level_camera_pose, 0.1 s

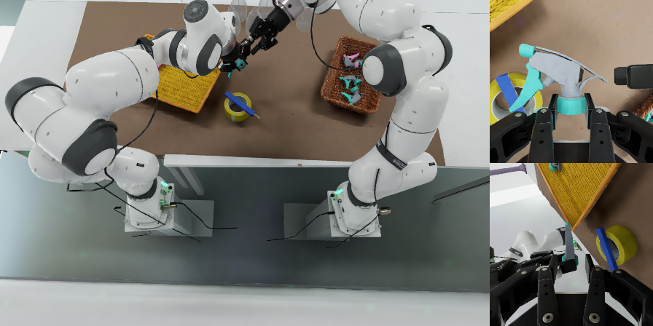R 24 837 743, -71 46 -53, 52 86 4, 41. L -10 855 684, 33 91 25, 76 -41 51, 32. Camera 1054, 0 94 33, 100 0 0
R506709436429546447552586504041 L497714421533591525576459551032

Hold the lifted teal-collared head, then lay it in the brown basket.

R505708437425542448547588504041 L499711421535591524575458551000
